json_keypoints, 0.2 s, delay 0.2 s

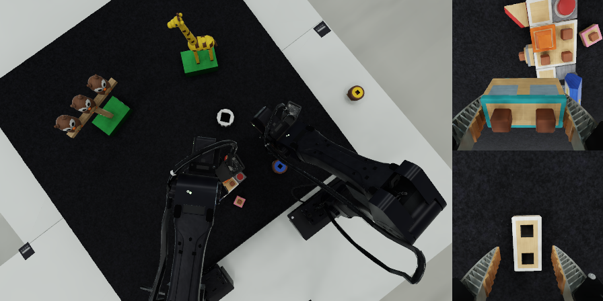R 287 -248 45, 17 -22 -96, -87 -49 -4, 52. L 286 16 178, 2 -1 -100, -100 3 -2, 63. Camera 294 -49 833, 5 -3 -100, -57 -82 0
{"right": {"points": [267.2, -222.2, 160.5, 318.7, -230.6, 46.6, 256.2, -266.0, 43.7]}, "left": {"points": [283.6, 17.4, 298.2, 244.2, 17.7, 177.4, 327.6, 15.0, 179.1]}}

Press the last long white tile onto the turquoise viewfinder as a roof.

{"right": {"points": [267.1, -221.8, 159.7, 318.0, -230.5, 45.7, 256.0, -265.7, 43.0]}, "left": {"points": [240.6, 6.8, 313.9, 212.7, 3.2, 193.3, 273.9, 10.2, 194.7]}}
